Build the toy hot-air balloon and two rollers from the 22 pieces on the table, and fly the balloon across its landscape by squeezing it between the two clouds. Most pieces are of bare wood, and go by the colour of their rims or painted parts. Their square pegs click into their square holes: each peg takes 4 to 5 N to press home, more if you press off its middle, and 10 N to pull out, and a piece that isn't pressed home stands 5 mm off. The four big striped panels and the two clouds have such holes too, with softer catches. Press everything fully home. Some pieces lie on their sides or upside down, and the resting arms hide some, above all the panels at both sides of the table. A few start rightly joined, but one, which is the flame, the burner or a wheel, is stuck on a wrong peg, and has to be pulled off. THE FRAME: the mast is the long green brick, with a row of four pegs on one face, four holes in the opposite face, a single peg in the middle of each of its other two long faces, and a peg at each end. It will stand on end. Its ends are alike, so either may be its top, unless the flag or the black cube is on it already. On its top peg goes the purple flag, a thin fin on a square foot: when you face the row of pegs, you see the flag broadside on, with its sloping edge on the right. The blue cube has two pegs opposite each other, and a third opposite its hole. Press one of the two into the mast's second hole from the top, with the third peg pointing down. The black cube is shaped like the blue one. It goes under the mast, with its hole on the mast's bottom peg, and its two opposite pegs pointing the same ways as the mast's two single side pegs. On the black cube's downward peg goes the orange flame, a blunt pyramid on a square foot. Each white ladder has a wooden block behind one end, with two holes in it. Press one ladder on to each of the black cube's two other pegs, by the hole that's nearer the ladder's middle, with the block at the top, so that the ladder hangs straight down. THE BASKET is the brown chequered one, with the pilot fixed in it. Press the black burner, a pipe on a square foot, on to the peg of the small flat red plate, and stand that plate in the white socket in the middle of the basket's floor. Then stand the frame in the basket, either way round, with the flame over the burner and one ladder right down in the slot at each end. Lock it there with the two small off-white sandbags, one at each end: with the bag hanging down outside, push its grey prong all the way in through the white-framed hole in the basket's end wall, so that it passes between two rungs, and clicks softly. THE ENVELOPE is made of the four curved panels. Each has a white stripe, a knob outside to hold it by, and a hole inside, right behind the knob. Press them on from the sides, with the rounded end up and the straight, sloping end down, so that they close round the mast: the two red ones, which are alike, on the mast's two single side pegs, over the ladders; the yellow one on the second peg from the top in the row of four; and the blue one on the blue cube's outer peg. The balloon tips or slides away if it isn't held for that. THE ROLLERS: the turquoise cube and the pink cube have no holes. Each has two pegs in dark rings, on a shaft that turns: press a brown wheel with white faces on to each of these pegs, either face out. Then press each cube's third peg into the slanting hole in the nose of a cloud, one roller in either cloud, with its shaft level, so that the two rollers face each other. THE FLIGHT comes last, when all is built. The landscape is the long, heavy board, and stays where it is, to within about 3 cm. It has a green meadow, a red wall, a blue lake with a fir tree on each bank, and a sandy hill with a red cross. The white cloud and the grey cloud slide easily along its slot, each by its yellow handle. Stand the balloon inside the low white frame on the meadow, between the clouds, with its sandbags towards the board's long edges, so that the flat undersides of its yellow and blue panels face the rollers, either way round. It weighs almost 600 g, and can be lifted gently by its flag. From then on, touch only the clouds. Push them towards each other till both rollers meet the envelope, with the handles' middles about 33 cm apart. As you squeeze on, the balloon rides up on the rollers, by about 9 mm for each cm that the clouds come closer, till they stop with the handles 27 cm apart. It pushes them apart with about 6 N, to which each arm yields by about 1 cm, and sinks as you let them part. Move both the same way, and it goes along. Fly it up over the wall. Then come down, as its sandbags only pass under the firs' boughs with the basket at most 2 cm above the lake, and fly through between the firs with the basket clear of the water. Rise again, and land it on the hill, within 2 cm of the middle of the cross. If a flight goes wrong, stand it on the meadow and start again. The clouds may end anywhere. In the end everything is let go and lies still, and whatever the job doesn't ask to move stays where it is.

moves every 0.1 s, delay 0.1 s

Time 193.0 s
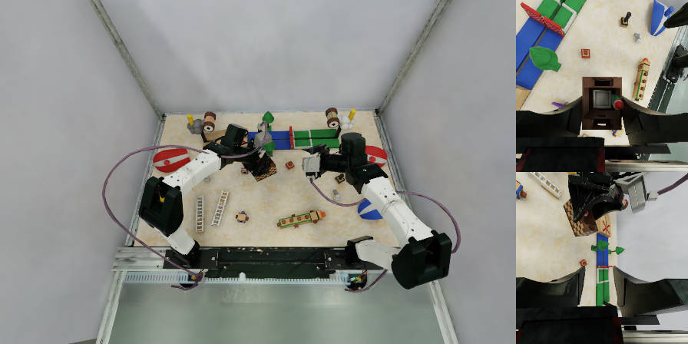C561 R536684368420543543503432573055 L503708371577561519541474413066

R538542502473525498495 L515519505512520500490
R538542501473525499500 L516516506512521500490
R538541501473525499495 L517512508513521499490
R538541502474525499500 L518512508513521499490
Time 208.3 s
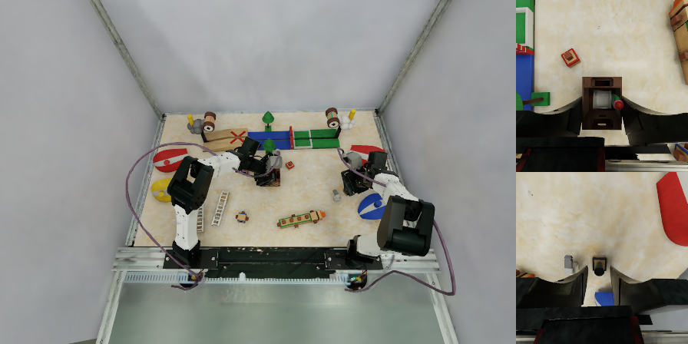C561 R590735361481588544591499541044 L511736374578562500501499400066

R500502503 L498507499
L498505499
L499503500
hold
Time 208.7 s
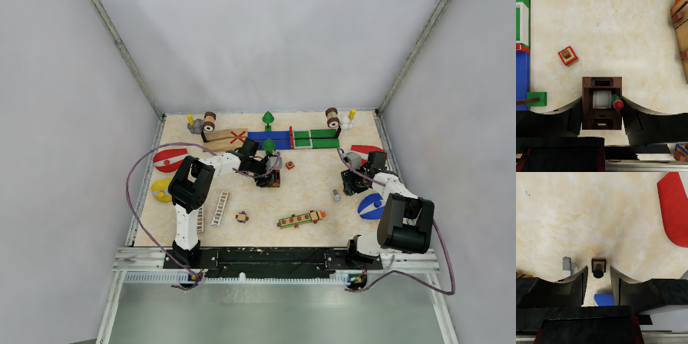C561 R591736361481588544591499541044 L510738373578563500501498400066

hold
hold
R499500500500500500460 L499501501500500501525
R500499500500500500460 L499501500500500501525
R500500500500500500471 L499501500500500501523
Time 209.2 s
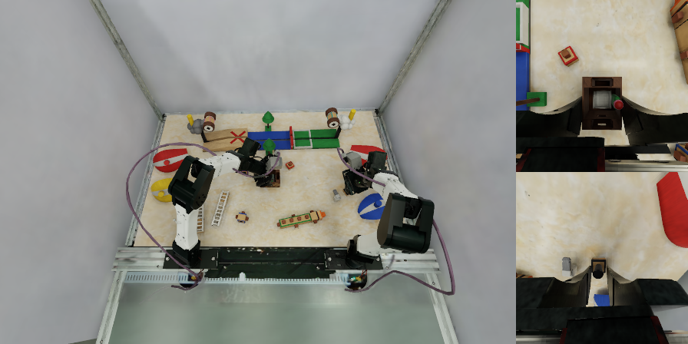C561 R591736361481588544591499541017 L510738373578562500501498400087

R500500500500500500484
R499500500500500500484
R499500500500500500484
R500499500
R500500499
R500500499
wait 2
R499488500 L492492500
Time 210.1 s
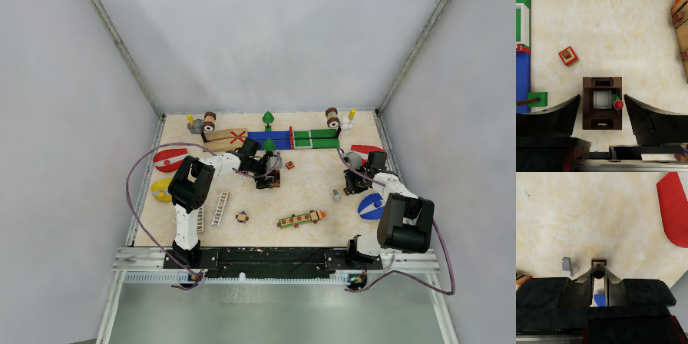C561 R591736361481588544591499541017 L510738373578563500501498400089

R500476500 L486483501
R500465500 L481473501
R501454502 L478463504
R493446508 L478452506503500497500
